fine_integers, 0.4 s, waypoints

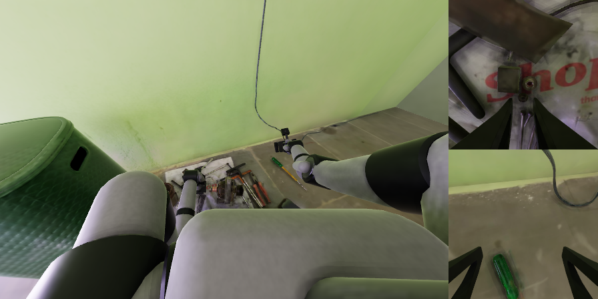R 688 -339 154, 73 -13 -67, 3 -98 22, 89. L 423 216 25, 22 1 -98, 5 -100 0, 22. Base. Camera 61 61 750, 70 0 -71, 0 -100 0
68849,-33920,15353,27085,1679,11651,8917,42286,21572,2466,-31161,-783,-3416,2241,0,0,0

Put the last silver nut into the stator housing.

68866,-33892,15378,27084,1669,11665,8915,42649,21665,1482,-31130,-726,-3458,2282,-3,4,1
